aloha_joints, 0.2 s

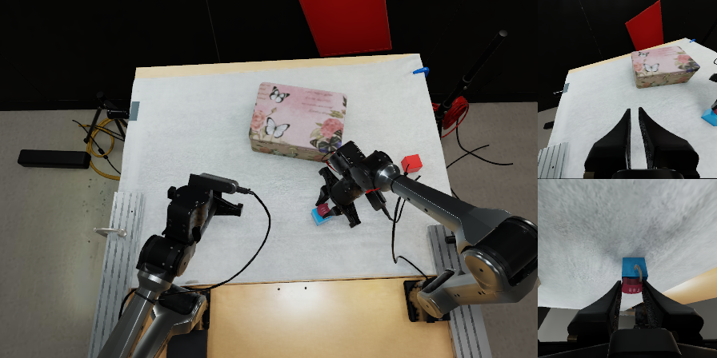R joints 33 91 -49 46 -28 87, 215 -55 54, -19 45 -88, -91 -41 -2, 30. L joints -23 36 -28 34 -7 -10, 244 199 182, 78 -22 -59, -28 -96 -2, 11. Camera -44 78 950, 36 0 -93, -3 -100 -2
[-0.394, 0.634, -0.492, 0.590, -0.123, -0.180, 0.11, 0.575, 1.585, -0.858, 0.798, -0.492, 1.513, 0.30]

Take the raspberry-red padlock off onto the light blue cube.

[-0.394, 0.634, -0.492, 0.590, -0.123, -0.180, 0.09, 0.577, 1.583, -0.857, 0.805, -0.489, 1.521, 0.00]
